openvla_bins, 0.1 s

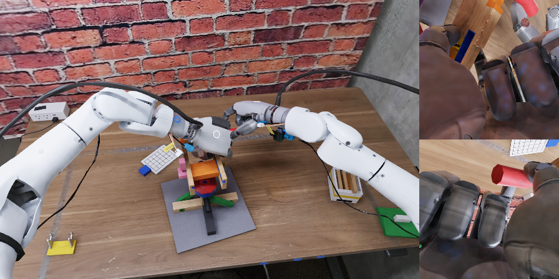R 49 -20 879, -49 63 60, 15 74 -65, 15, tips -53 -154 227, -52 -176 228, -26 -147 133, -5 -150 127, 11 -158 120. L 17 46 825, 0 16 99, 98 -20 3, 10, tips -67 159 213, -67 176 214, -34 149 119, -14 153 120, 4 157 115. Camera 873, 0 -65 -76

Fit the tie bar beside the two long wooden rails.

126 128 128 128 128 128 0 128 128 128 128 128 128 128 128 128 128 128 128 128 128 128 128 128 128 126 128 128 0 128 128 128 128 128 128 128 128 128 128 128 128 128 128 128
